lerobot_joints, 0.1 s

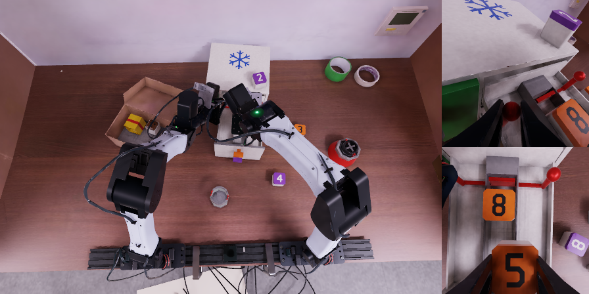R joints 31 106 91 -54 16 34, 388 -60 156, 42 -5 -90, -10 -100 1, 40. L joints -18 117 65 28 26 -8, 496 17 121, 65 -67 -36, -59 -74 31, 17. Camera 29 34 894, 36 -1 -93, -2 -100 0
{"right_j1.pos": 30.9, "right_j2.pos": 106.5, "right_j3.pos": 90.8, "right_j4.pos": -54.2, "right_j5.pos": 15.6, "right_j6.pos": 34.3, "right_grip.pos": 42, "left_j1.pos": -18.1, "left_j2.pos": 116.9, "left_j3.pos": 64.8, "left_j4.pos": 28.0, "left_j5.pos": 26.4, "left_j6.pos": -8.1, "left_grip.pos": 18}

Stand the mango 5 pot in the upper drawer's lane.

{"right_j1.pos": 33.4, "right_j2.pos": 108.6, "right_j3.pos": 93.4, "right_j4.pos": -52.9, "right_j5.pos": 18.2, "right_j6.pos": 37.6, "right_grip.pos": 22, "left_j1.pos": -18.1, "left_j2.pos": 116.9, "left_j3.pos": 64.8, "left_j4.pos": 28.0, "left_j5.pos": 26.4, "left_j6.pos": -8.1, "left_grip.pos": 0}
